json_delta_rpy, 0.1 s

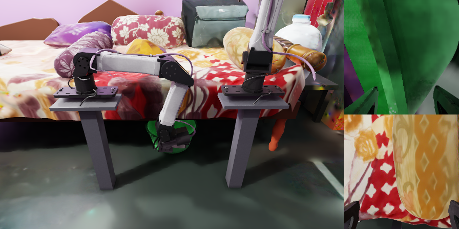R 276 -327 721, 45 0 -89, -2 -100 -1, 90. L 181 22 99, 82 3 -58, -58 6 -81, 54. Camera -632 1 729, 86 -1 -51, -2 -100 0

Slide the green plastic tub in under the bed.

{"left": {"position": {"x": -0.4, "y": -0.1, "z": 0.0}, "rotation": {"roll": -0.1, "pitch": 0.1, "yaw": 0.0}, "grip": 0.62}}
